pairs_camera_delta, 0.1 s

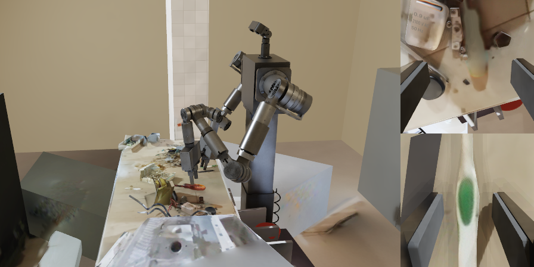R 18 183 2062, -25 95 21, -44 -31 84, 30. L -28 203 1662, 11 95 30, 28 -32 91, 52. Camera 896, 0 -94 -34

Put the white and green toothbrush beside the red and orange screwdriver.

R: grip=-8 | L: position x=-1 y=-2 z=-19 rotation rx=-0.1 ry=-0.5 rz=+0.0 grip=+1
